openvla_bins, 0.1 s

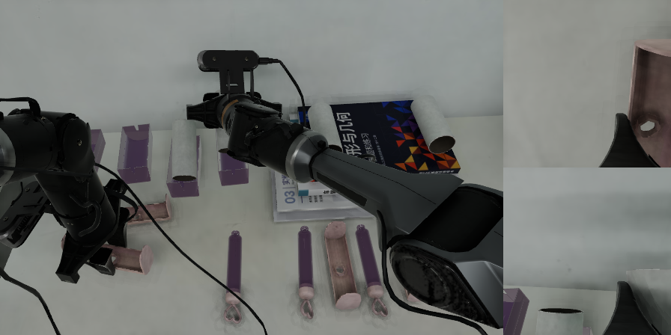R -40 -110 713, -20 -31 93, 98 -5 19, 39. L -195 122 584, 4 68 73, 22 -72 66, 32. Camera 565, -4 -67 -74

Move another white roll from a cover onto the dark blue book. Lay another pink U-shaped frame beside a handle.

128 128 128 128 128 128 83 128 128 128 128 128 128 65
